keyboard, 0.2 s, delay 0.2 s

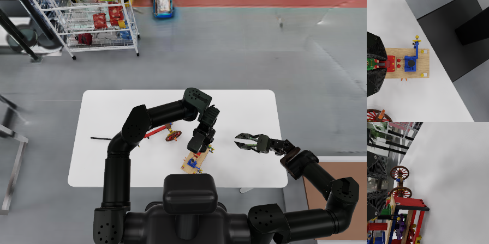R 260 1194 380, -81 49 30, -26 15 -95, 17. L 59 1113 310, -14 96 -22, -86 0 51, 12. Camera 1346, -1 93 37, 100 1 0

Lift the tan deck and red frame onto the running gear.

L> a3 r20 w2 q3 x12
